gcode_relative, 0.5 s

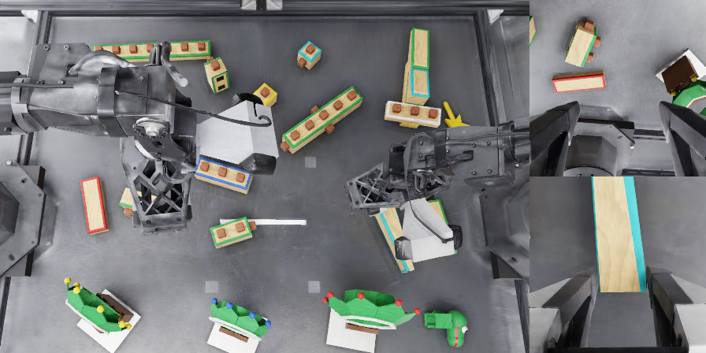R 30 -199 44, -2 -2 -100, -24 97 -1, 31. L -5 124 249, -8 18 -98, -99 -16 5, 56. Camera -156 -1 806, 29 0 -96, 0 -100 0

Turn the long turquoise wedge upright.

T1 G91 G1 X-5.3 Y-40.5 Z71.4 A-3.8 B2.5 C-26.9 S0.0
T2 G91 G1 X0.0 Y0.0 Z0.0 A0.0 B0.0 C0.0 S56.8
